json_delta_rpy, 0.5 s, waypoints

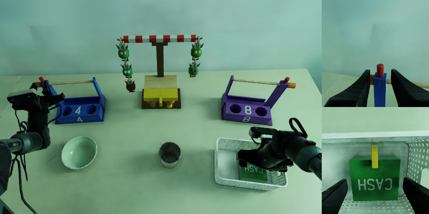R 255 -322 59, 8 0 -100, -15 -99 -1, 91. L 503 427 191, 97 24 1, 24 -97 0, 35. Camera 16 -12 766, 56 1 -83, 0 -100 -2

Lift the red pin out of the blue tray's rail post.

{"right": {"position": {"x": -1.1, "y": 22.2, "z": 65.0}, "rotation": {"roll": -0.1, "pitch": -1.8, "yaw": 5.0}}, "left": {"position": {"x": 28.0, "y": 7.6, "z": -4.2}, "rotation": {"roll": 0.0, "pitch": 0.6, "yaw": 0.0}, "grip": 0.34}}
